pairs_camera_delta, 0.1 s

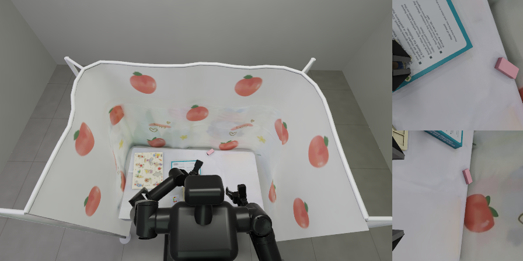R 248 374 1354, -14 -39 91, 99 -12 10, 86. L 6 324 1482, 20 7 98, 90 39 -21, 10. Camera 1499, 1 -51 -86

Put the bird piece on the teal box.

R: position x=+0 y=+0 z=+0 rotation rx=+0.0 ry=+0.0 rz=-0.1 | L: rotation rx=-0.1 ry=+0.0 rz=+0.0 grip=+11
